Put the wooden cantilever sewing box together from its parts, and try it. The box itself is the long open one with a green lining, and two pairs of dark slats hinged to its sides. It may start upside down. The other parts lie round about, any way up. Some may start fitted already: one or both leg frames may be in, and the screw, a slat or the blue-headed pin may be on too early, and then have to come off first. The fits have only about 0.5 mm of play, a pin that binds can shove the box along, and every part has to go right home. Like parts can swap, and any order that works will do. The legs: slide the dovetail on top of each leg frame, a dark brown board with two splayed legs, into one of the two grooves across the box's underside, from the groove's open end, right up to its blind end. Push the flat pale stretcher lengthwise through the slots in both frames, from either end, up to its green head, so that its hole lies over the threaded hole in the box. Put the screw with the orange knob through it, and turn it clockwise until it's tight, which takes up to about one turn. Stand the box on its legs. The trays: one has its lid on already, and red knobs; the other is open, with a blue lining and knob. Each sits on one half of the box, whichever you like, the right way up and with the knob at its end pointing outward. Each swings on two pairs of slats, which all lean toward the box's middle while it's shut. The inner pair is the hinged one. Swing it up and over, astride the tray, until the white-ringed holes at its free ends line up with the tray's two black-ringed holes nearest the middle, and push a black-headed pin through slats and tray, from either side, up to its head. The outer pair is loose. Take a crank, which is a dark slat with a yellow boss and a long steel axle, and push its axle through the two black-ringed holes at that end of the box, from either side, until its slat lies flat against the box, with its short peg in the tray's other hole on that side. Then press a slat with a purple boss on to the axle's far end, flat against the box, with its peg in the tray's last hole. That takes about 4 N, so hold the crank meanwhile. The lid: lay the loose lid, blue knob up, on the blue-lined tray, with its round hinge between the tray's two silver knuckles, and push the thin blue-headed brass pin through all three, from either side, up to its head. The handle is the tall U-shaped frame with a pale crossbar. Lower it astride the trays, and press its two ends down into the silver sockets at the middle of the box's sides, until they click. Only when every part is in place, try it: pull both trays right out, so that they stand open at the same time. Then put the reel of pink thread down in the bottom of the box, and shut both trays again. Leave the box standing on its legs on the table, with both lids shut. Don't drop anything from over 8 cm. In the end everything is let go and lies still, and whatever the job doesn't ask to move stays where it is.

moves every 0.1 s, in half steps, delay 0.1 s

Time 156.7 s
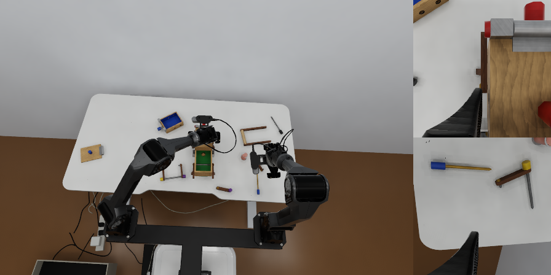C561 R580752356515596522493479598096 L505763390501593537600499499099

L497534512
L497524512
L497512512
L497508512
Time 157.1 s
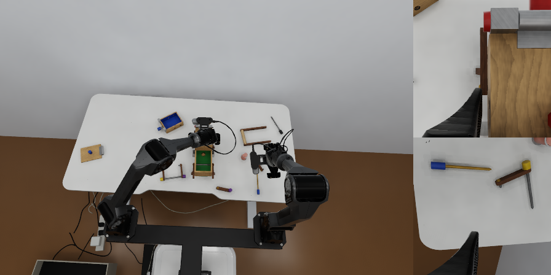C561 R580752356515596522493479598096 L505767390500593536600500499099

L499508512
L499508512
L499506510
L498504506
hold
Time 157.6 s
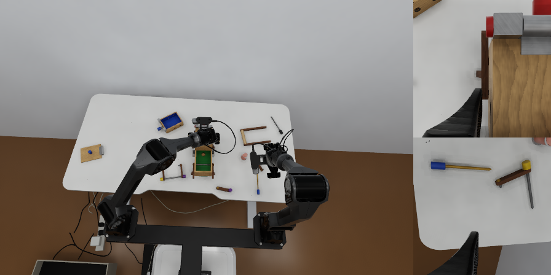C561 R580752356515596522493479598096 L504768391500593536600500499099

hold
hold
hold
L500500498498500500475
L500500498498500500475
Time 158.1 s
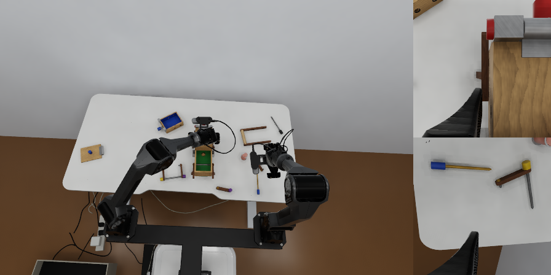C561 R580752356515596522493479598096 L504768392500593536600500499094

L500500498500500500487
L500502498500500500491
L500502498498500500491
L500500498498500500491
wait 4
L500500498500500500514
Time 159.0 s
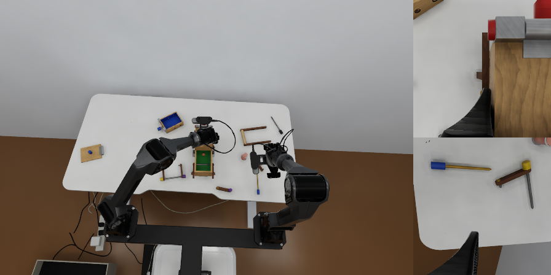C561 R580752356515596522493479598097 L504768392500593536600500500084

L500500498500500500514
L500500500500500500510
hold
hold
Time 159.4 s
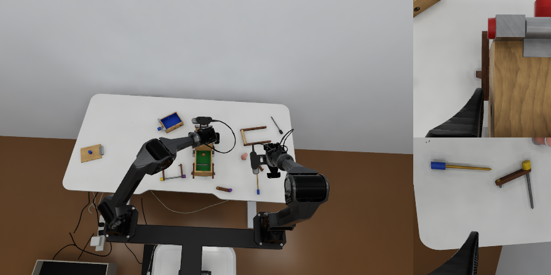C561 R580752356515596522493479598097 L504768392501593536600499500097

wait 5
R504502504500512502500 L500488494
R507506510500522506500 L499474488
R513510517501542514494 L497446478
R519516523501558518494 L496420466
R526522527501576524490 L463406452496490500500
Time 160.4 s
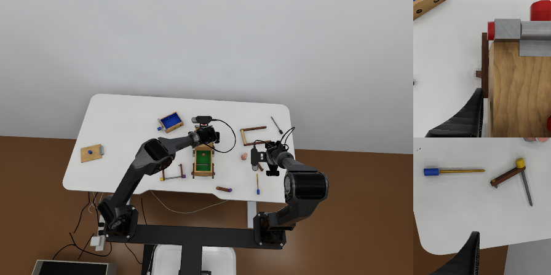C561 R580753358514597522506477597093 L504764391501593537600499500097

R528526530502588528493 L431402444494480500500
R528528532502594530490 L386428440490466499500
R528528534504596530493 L358452442488458497500
R528526534504596530493 L343476445486452495500
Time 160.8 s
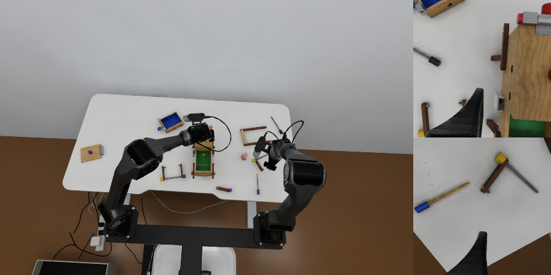C561 R585756364509598518552480583081 L494749383498594534600498509097

R530526534504596530500 L335488447486450495500
R530528536504596532491 L341492447488450493500
R530528536502594532493 L345494449490452493500
R530528536502594532490 L349498449489454491500
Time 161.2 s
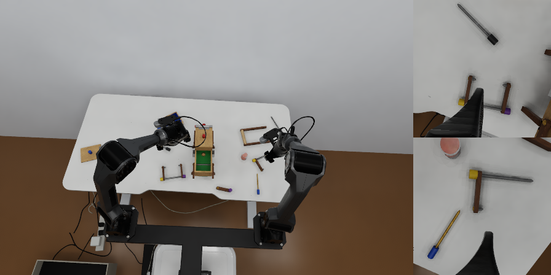C561 R589760370502599517589490545072 L466746375490596525593499537097

R528526536502594532492 L349500449489454491500
R528528536502596534489 L349506449489454491500
R530528536502596534493 L349512449490456493500
R530528536502594534493 L365522456492460494500
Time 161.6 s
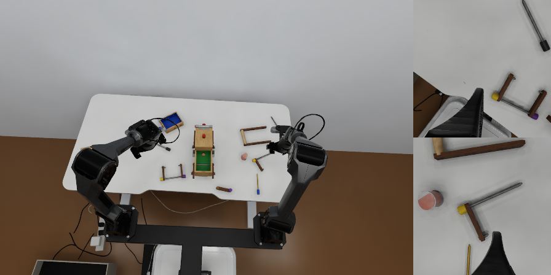C561 R593764376495598519600506494058 L441746367488598517579499561097

R530528538502594536500 L382530461492464494500
R530526538500592538491 L414534473494474494500
R530526538500592538493 L443536481496480494500
R530526538500592540490 L471526490500490496500
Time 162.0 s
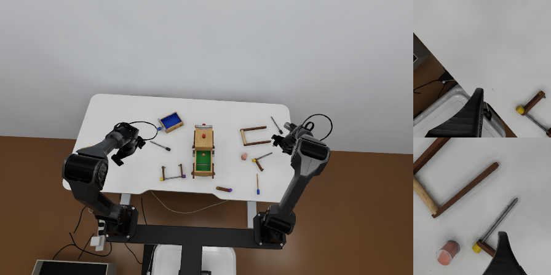C561 R598768383488596525581524447049 L422750362488599510565501576097

R530528540500592540493 L489518491
R532528540499592544492 L500512492
R532526540499590544495 L500510492
R532526540499588546500 L502508492
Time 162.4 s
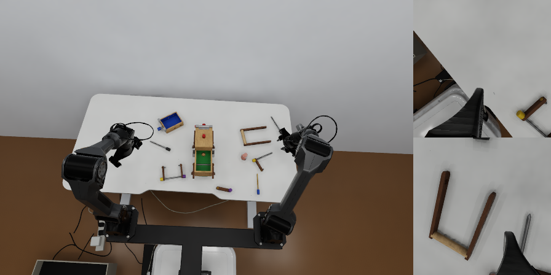C561 R603772390483593533538537415038 L420751361489599510563499578097

R532526540499588548500 L502508492
R532528542497586550500 L502508492
R532526542497586552500 L500506494
R532526542497586554500 L500504496
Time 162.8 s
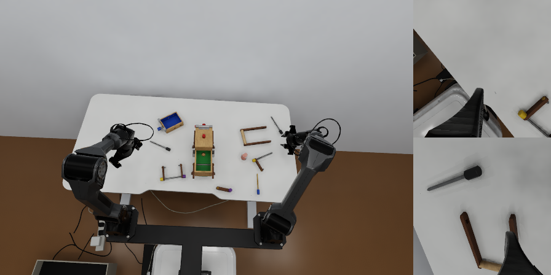C561 R608776398478588542485540409037 L420752361489599509563500578097

R532526542499584556500 L500500498
R532528542499582558500
R535528544499582558500
R532524540499574556500
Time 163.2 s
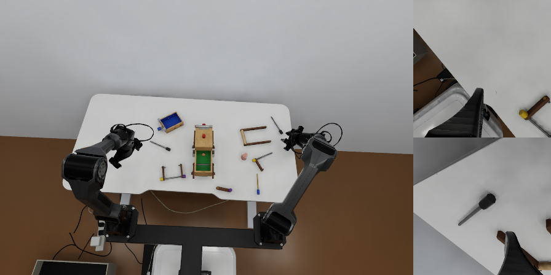C561 R613781405475581553436527428037 L420752360489599509563500577097

R530520536499568552500
R524516529500552542500
R517514521500540534500
R511508511501522522500
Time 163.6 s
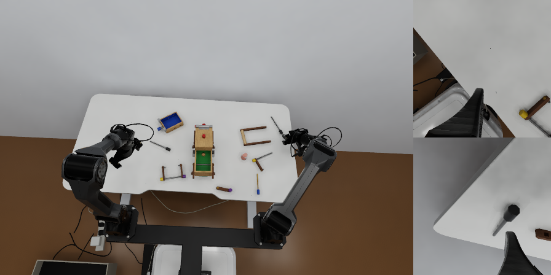C561 R617784411476576561411507455037 L420753360489599509563500577097

R506504504501512514500
R504502498500506506500
R504502498
R504504496
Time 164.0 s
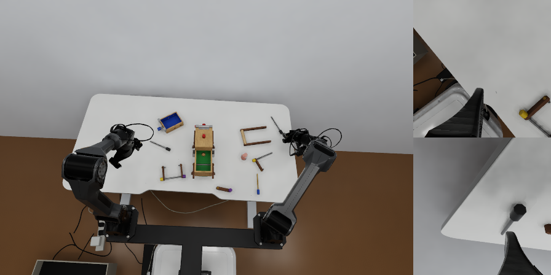C561 R618784412476574563408502462037 L420753360489599509563500577097

R504504496
R502504496
R500504496
R498504496
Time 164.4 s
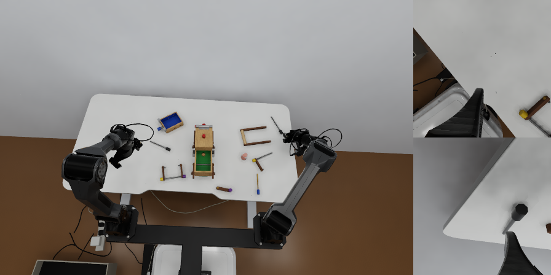C561 R618784412476574563407502463037 L420753360489599509563500577097

R498504496
R498504496
R498504498
hold
hold
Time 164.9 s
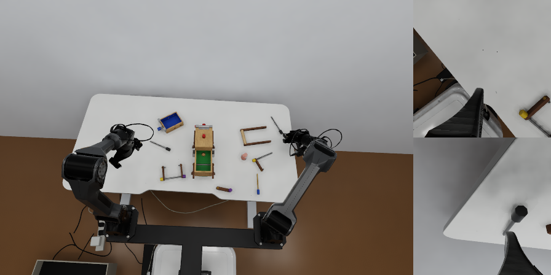C561 R618785412476574563407501463037 L420753360489599509563500577097

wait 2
R496506506
R493512512
R488524527
R482530541500500500500
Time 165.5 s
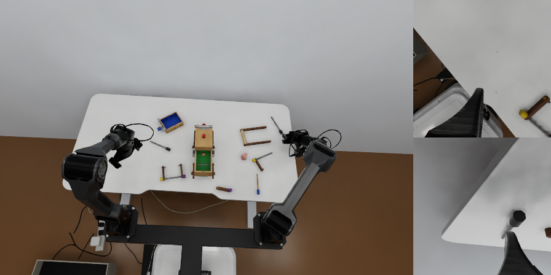C561 R618787412475574562407500463037 L420753360489599509563500577097

R483534549
R487536547
R492532539
R496526530
